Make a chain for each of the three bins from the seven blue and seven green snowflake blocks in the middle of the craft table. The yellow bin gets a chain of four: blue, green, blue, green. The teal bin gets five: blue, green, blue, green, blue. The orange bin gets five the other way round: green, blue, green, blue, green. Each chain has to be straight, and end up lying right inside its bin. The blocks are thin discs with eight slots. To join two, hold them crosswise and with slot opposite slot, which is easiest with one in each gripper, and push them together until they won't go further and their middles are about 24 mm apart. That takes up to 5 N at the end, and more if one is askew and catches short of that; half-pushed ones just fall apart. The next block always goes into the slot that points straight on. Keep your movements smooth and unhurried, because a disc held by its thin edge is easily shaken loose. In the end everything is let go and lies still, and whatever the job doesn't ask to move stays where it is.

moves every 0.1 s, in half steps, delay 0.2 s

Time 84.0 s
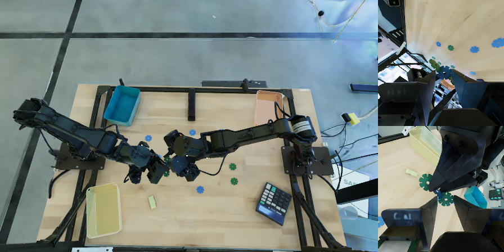C565 R480714314427569504454447571032 L481714309570571498452549573031

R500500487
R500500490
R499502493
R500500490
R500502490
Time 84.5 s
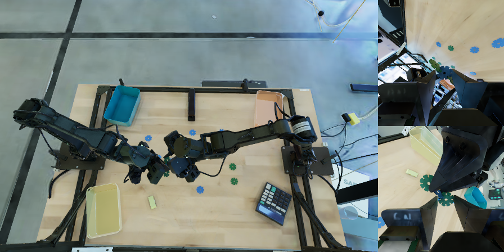C565 R480714314428569504454447572032 L481714309570571498452549573031

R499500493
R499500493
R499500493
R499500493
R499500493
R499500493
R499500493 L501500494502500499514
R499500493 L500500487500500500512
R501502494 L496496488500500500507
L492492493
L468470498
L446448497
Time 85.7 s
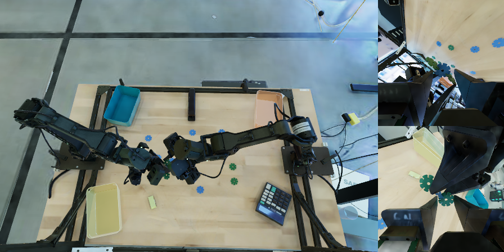C565 R480714312427569502453448571032 L481714308571571500452548573043

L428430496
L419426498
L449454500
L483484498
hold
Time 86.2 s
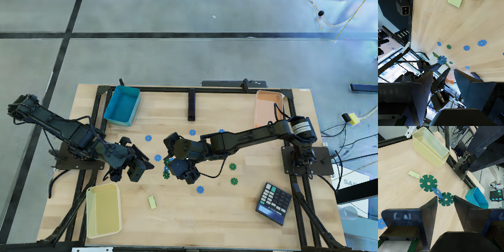C565 R480714312427569502453448571032 L466699308571570500452549573043

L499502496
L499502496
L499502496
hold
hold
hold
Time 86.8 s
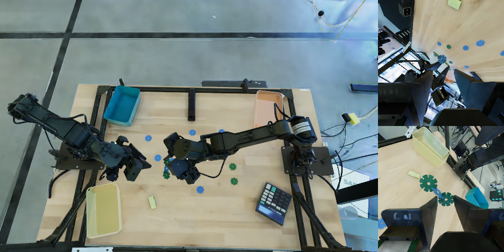C565 R480714312428569502453448571032 L466699308571570500452549573043

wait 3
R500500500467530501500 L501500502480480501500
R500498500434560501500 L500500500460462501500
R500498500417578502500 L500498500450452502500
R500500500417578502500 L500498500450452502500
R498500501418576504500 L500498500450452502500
